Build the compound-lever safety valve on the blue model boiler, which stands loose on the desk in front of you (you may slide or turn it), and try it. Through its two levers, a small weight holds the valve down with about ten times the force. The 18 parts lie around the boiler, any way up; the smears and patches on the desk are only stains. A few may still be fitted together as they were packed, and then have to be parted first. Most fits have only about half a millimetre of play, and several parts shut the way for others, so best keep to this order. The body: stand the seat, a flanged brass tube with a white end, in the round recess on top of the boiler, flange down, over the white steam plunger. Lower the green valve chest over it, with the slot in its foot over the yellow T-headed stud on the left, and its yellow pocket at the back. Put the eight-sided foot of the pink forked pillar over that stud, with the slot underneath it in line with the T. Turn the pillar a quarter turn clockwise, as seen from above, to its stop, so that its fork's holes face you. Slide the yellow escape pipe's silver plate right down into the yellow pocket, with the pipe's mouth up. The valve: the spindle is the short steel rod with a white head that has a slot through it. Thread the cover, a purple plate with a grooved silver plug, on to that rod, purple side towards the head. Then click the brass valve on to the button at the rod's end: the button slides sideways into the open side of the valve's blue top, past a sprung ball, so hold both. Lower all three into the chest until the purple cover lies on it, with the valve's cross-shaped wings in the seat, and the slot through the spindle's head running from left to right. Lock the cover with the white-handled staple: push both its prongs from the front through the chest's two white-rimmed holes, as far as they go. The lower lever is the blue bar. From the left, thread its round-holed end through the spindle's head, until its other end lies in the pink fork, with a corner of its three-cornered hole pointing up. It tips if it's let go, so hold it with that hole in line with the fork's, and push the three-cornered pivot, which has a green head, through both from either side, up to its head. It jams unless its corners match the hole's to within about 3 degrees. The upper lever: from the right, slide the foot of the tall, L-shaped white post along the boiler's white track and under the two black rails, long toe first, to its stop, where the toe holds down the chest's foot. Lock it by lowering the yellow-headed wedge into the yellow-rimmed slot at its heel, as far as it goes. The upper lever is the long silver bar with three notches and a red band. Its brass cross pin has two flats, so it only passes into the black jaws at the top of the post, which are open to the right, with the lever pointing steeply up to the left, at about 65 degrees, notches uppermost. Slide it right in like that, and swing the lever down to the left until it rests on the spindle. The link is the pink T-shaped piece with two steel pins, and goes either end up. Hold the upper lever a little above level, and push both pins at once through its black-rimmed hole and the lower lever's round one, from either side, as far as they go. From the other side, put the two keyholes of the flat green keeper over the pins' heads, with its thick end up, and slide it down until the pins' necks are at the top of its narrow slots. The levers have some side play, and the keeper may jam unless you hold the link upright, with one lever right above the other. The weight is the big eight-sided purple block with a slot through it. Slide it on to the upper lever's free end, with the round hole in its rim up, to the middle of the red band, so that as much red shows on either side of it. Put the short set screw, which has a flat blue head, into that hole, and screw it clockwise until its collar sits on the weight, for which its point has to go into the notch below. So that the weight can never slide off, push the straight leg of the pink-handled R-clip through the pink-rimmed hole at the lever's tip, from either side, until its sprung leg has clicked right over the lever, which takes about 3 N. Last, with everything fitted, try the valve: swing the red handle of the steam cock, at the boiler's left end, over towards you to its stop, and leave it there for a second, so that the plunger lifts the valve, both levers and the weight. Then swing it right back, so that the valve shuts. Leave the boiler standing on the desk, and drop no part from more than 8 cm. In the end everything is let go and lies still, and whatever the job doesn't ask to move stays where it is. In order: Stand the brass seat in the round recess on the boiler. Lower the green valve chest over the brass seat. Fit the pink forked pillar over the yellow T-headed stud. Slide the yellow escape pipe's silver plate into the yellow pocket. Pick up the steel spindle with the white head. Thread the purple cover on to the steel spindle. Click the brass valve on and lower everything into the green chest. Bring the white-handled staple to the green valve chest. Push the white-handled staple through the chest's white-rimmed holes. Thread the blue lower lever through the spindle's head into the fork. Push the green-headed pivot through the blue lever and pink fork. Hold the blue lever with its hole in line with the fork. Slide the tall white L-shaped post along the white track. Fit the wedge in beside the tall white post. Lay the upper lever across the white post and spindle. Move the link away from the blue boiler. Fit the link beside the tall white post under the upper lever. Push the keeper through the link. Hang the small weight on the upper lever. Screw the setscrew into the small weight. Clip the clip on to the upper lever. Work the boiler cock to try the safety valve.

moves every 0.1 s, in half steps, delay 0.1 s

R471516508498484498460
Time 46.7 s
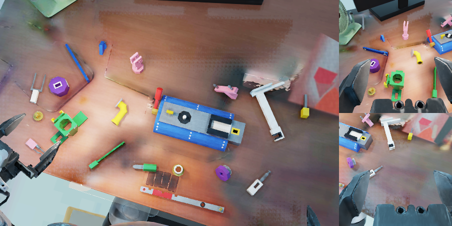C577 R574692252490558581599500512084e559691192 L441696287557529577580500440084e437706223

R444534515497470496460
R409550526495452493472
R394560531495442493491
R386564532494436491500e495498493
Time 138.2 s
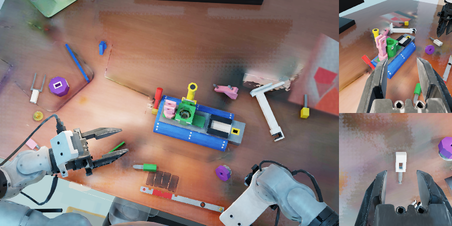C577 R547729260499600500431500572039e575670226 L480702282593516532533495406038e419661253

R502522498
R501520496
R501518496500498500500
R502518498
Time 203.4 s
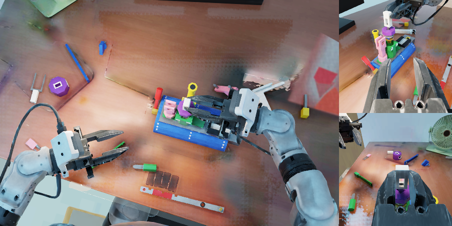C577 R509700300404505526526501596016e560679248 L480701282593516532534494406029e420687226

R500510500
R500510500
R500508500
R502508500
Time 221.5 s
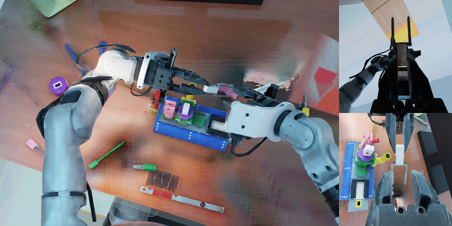C577 R527688301436555554527451583024e573656235 L520690304596507474526452583012e460669283

L502492508
L502490508
L503488507
L503488507
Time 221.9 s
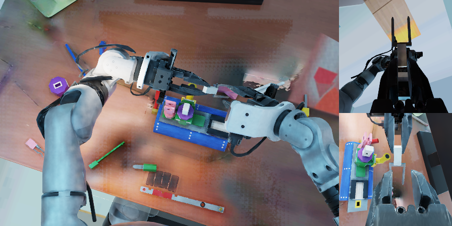C577 R527688302436555554527451583024e573656235 L520691304596508473527452583012e460669283

L503488507
L503488507
L503488507
L503488507
L503488507
L503488507
L502488508
L502488508
L502488508
L502488508
L501488506
L501488506
L503490506
L503490506
L501490506
L501490506
L501490506
R496504503 L501490506
R493508505500502500500 L501490506
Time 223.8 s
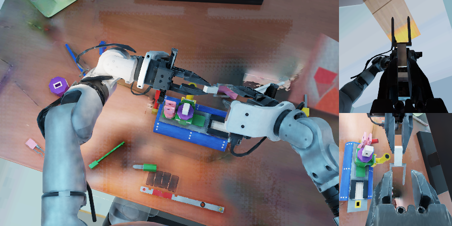C577 R527688302436555554527450583024e573656235 L520691305596508473527451583012e461669283

R491512506 L501490506
R493512505 L501490506
R493514503 L501494504
R494514503496502499500
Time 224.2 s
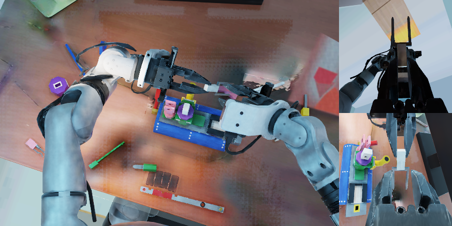C577 R525689303436555554527450582024e572657237 L520690305596507473527450582012e461669283

R496510503
R496510503
R496508503
R496508503
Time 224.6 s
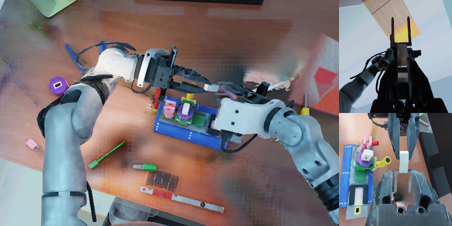C577 R523690303437555554527451583024e572657238 L520690305596507473527450582012e461668283

R497508505
R497510505
R501508504
R501508504
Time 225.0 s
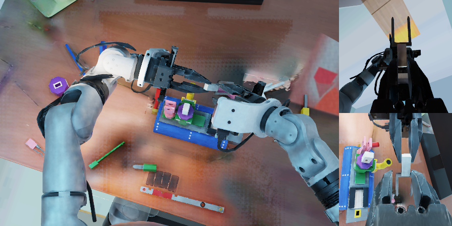C577 R522691304436555554527451583024e571658239 L520689305596508473527450582012e461668283

R499508504
R497510505
R499510506
R499508506
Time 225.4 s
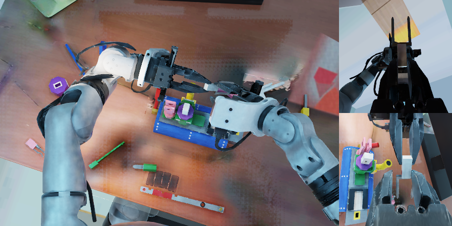C577 R521692304436555554527451583024e571659240 L520689305596508473527450582012e461668283

R499508504
R500506502500502498475
R502504502500502498475
R501506496498500498489
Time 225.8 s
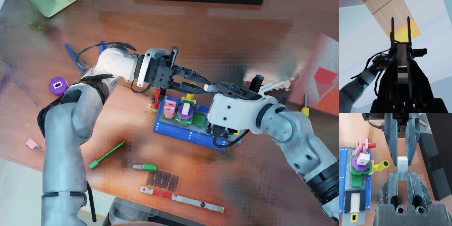C577 R521692306437555556529450582011e570659241 L520690305596508473527450582012e461668283

R501506496498498498489
R501506496498498498489
R501506496
R501506496
R501506496
R501506496
R501506496
R501506496
R501506496
R501506496
R501506496
R501506496
R502506498
R500506498
R500504498 L500498502500498500522
R500504498 L500498502500498500522
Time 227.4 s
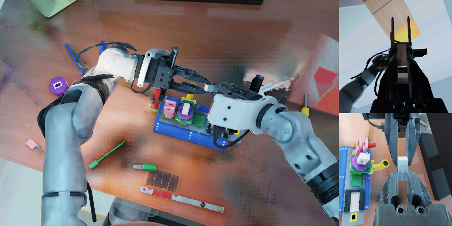C577 R521692306437555555528450582011e570659241 L520690305596508473527450582014e461668283

R500504498 L498500500500500500516
L497504494
L498504492
R501498504 L499504494
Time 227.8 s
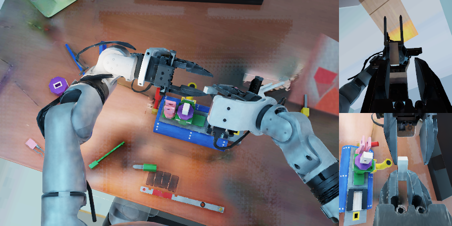C577 R521693305437556554527451583011e570659241 L520689306597507475525450583032e461668283

R501498504 L499504494
L499504494
L499504494
L499504494
L499504494
L499504494
R498496502 L499504496
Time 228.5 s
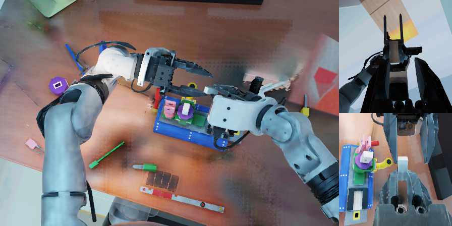C577 R521693305438556554527451583011e570659241 L520689306596507475525450583032e461668283

R498496502 L499504496
R500496502 L499504496
R500496502 L499504496
R500496502 L499504496
R498496502 L499504496
R498496502 L501504496
R498496500 L501504496
R498496500 L501504496
L501504496
R500496502 L501504496
R500496502 L501504496
R500496502 L499504496
L499504496
R500496500 L499504496
L500504498
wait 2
L488502502
L476500505
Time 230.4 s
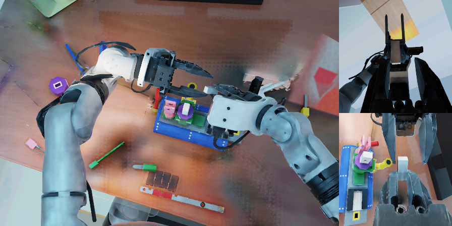C577 R521693305437556554527451583011e570659241 L520689305596507474526450582032e460668283

L469498508
L473496509
L473496505
L470494504e468506494
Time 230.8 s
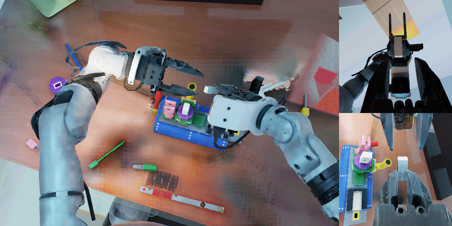C577 R521693305437556554528451583011e570659241 L515689306596508473527450582032e458669283

L467494500e464504493
L469496496
L473490497
L479496496
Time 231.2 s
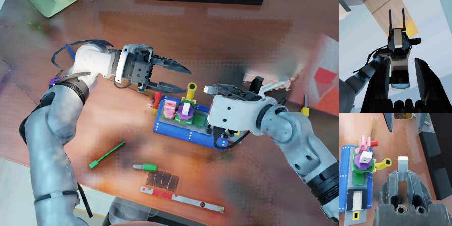C577 R521693305437556554528451583011e570659240 L509688307596508475526449582032e452669282

L478496492
L475494489
L471492485
L473492485
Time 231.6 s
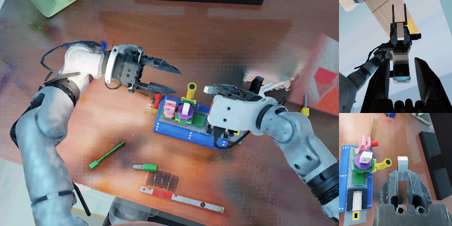C577 R521693305437556554528451583011e570659240 L505687306597507475525450583032e449668281

L475494485
L477494484
L479494486e473496489
L479494488e475500489
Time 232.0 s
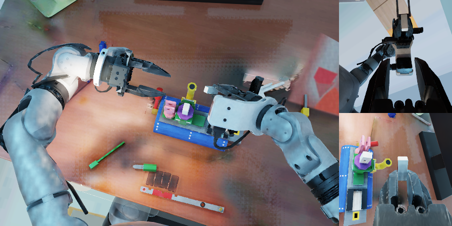C577 R521693305437556554528451583011e570659240 L500686305596508475526450583032e445666280

L484492489
L490494492
L492496491
L490496492
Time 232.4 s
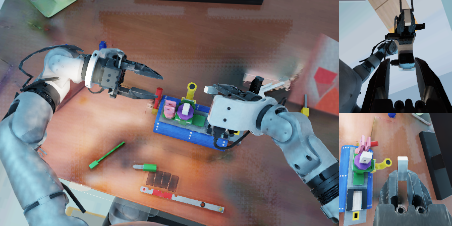C577 R521693305437556554528451583011e570659240 L497685303596508475526450582032e442665278

L488496490
L488494492
L490494492
L491494494
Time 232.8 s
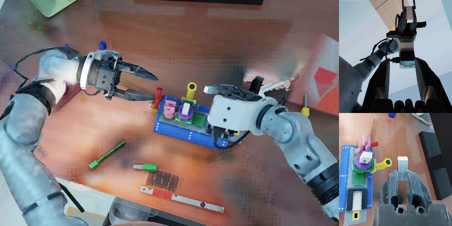C577 R521693305437556554528451583011e570659240 L495685302596508474526450583032e440665277

L491494494
L491494494
L491492494
L491492494
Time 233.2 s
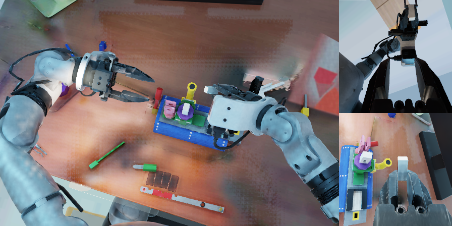C577 R521693305437556554528451583011e570659240 L493684302596508474526450583032e439664277

L493492493
L493492493e486506491
L493492493e486506491
L493496493
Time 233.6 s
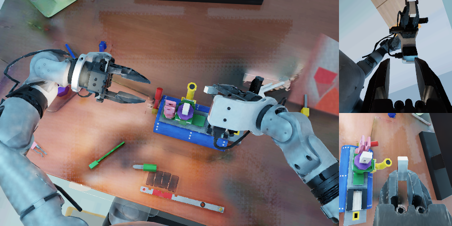C577 R521693305437556554528451583011e570659240 L491684301596508474526450583032e437664276

L497494496
L497498496
hold
hold
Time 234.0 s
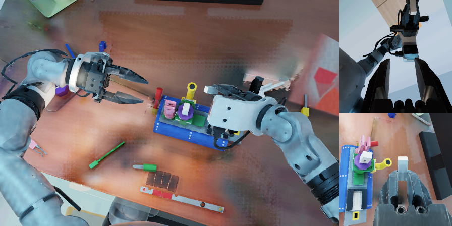C577 R521693305437556554528451583011e570659240 L490683301596508474526450582032e436664275

hold
hold
hold
hold
hold
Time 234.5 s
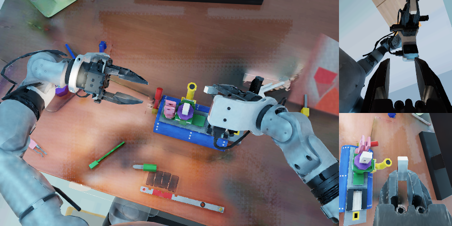C577 R521693305437556554528451583012e570659240 L490683300596507474526450582032e435664274

L501494506488488492500
L502490510475476485500
L503486514457464480500
L503486516448460475500
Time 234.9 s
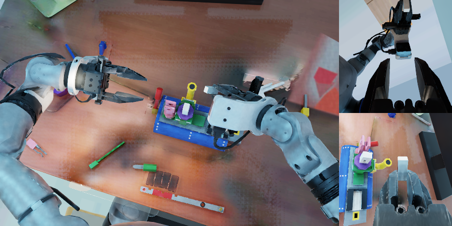C577 R521693305437556554528451583012e570659240 L490681301598502480518453587032e434664273

L503484518446456474500
L505484515446456472500
L504488511444458472500
L506492509442458473500
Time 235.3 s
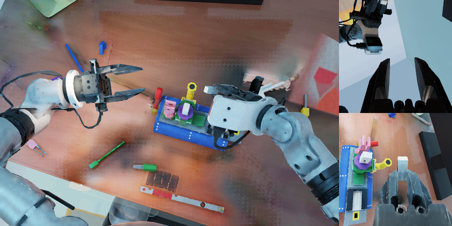C577 R521693305437556554528451583012e570659240 L490678306597483515483486597032e429661268

L505498505440460475500
L504498501440462477500
L504502497440464477500
L503504495438462475500
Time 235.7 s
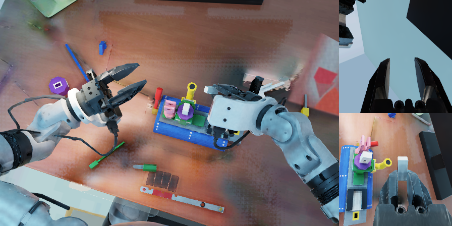C577 R521693305437556554528451583012e570659240 L489676308586479547458523588032e425659263

L501506496436462476500
L501508494436464476500
L500510492434468476500
L500510492434468476500e497502494
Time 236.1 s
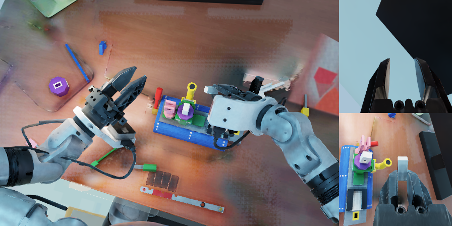C577 R521693305437556554528451583012e570659240 L488677309571488570445554564032e424658261

L499510496436472476500e490524490
L504504489458482484500
L510476490466484480500
L510464490462480475500
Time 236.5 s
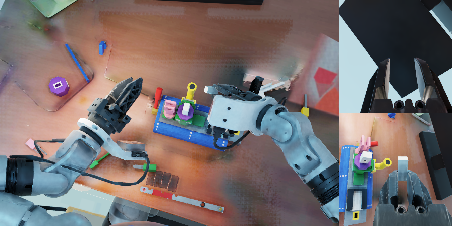C577 R521693305437556554528451583012e570659240 L487685307554517582444580520032e423665259

L499442496459472467500e541670500
L470446504451462469500
L462470501446466474500
L476500490440476477500
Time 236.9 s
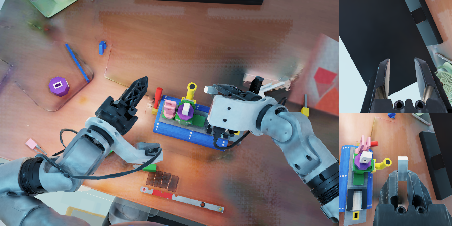C577 R521693305437556554528451583012e570659240 L489681306549531582459591491032e428688260

L487518484431480473500
L490524482430482467500
L492528479432484462500e492470514
L493532475431488458500
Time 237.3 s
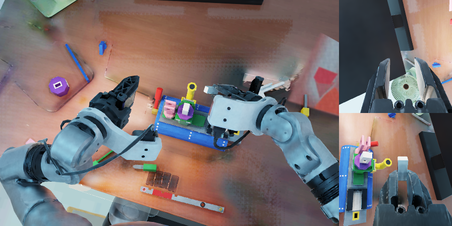C577 R521693305437556554528451583012e570659240 L486681304545551573476586454032e434687267

L495528474434490456500
L495524474438490453500
L493522473439492451500
L494524471445494446500
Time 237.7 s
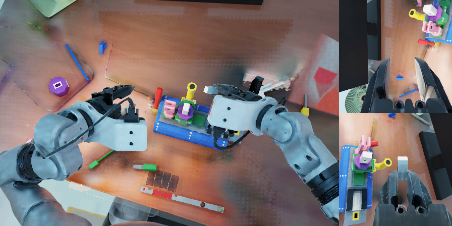C577 R521693305437556554528451583012e570659240 L485686299558564550503560420032e433688265

L492524469450494442500
L491526465458494439500
L489526463461496438500
L485534456471496434500e535574389
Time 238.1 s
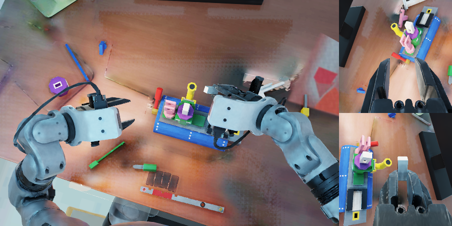C577 R521693305437556554528451583012e570659240 L483692293578553534524525406032e436700255

L484542448477496433500
L486538448486494440500
L487530456494496448500
L494516471501500471500e519504439
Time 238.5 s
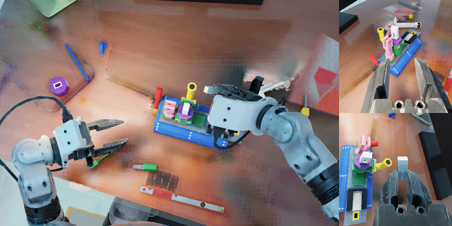C577 R521693305437556554528451583012e570659240 L480700285591523533535497406032e444711235

L501506484502504489500e496496470
L508496490504506499500
L513498491502506498500
L510500490
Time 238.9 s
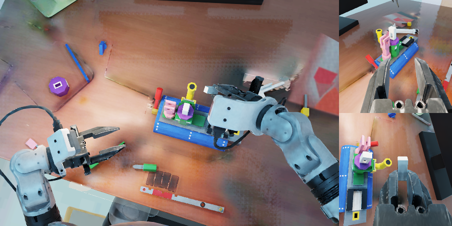C577 R521693305437556554528451583012e570659240 L478701284593516534536495407032e447711229

L510500490
L510500490
L510500490
L510500490
L510500490
L510500490
L510500490
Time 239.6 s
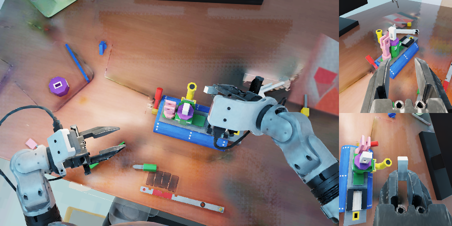C577 R521693305437556554528451583012e570659240 L479701283593515534535495407032e447711229

L509500492
L505500495
hold
hold
